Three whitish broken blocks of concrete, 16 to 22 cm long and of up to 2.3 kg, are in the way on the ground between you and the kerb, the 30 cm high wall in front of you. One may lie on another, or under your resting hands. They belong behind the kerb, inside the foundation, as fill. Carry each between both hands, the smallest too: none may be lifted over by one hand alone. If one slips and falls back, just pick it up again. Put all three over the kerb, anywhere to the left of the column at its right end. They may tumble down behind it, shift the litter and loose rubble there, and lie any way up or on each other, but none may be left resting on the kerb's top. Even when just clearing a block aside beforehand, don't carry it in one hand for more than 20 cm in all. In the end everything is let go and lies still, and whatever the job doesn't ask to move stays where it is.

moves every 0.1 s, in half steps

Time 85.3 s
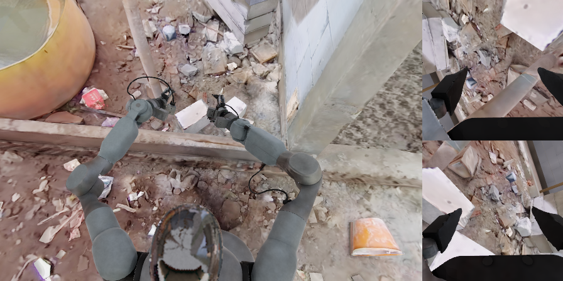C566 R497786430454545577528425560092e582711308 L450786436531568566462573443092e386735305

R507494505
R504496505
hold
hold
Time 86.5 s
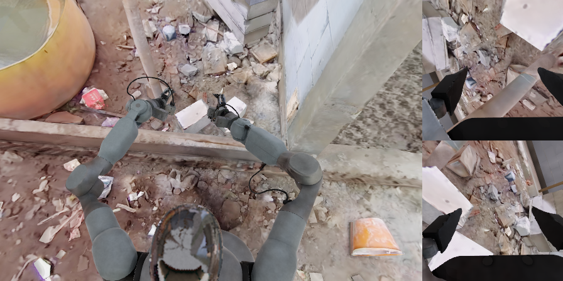C566 R498785431454544577528425560092e582711308 L450786436531568566462573443092e386735305

hold
hold
hold
hold
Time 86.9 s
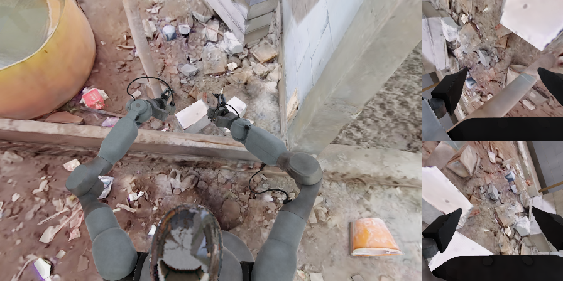C566 R498785431454544577528425560092e582711308 L450786436531568566462573443092e386735305

done
